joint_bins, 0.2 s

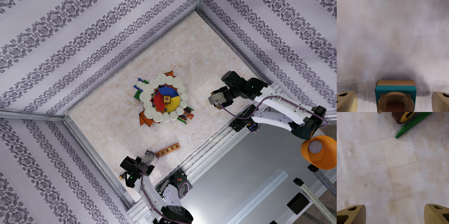R joints 9 66 48 -57 -26 -60, 208 -195 120, 15 46 -87, 96 -29 1, 50. L joints 17 80 37 -46 1 86, 191 356 14, 2 0 -100, -94 -33 -2, 65. Camera 259 98 950, 9 -6 -99, -65 -76 -1

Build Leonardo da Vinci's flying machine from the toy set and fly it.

128 128 128 128 128 128 134 126 129 128 128 126 124 65
